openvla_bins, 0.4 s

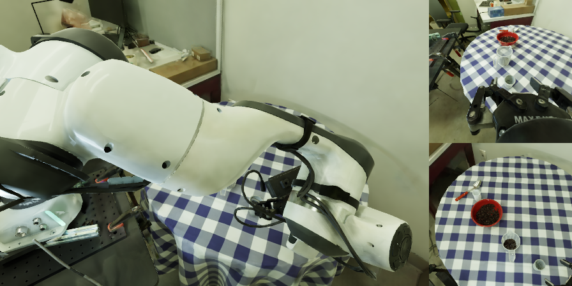R 147 149 636, -35 -1 94, 90 -29 33, 88. Camera 672, 0 -76 -65

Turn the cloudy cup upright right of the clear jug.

128 128 128 128 128 128 255
